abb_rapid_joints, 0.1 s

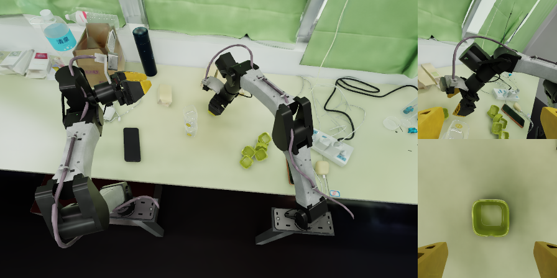R joints 34 136 124 -61 -10 -27, 426 10 77, 15 31 -94, 89 -46 -1, 71. L joints 18 63 45 18 78 -32, 297 233 334, 49 -87 0, -74 -42 52, 78. Camera -161 25 852, 48 1 -88, 7 -100 2
T_ROB_R: MoveAbsJ [33.8,135.7,123.6,-60.7,-9.5,-27.0], vmax, fine, tool0;
T_ROB_R: g_MoveTo 71.3;
T_ROB_L: MoveAbsJ [17.6,62.7,45.5,18.2,78.2,-32.3], vmax, fine, tool0;
T_ROB_L: g_MoveTo 78.5;

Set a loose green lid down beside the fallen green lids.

T_ROB_R: MoveAbsJ [33.8,137.8,124.4,-60.3,-8.5,-26.8], vmax, fine, tool0;
T_ROB_R: g_MoveTo 70.4;
T_ROB_L: g_MoveTo 78.4;
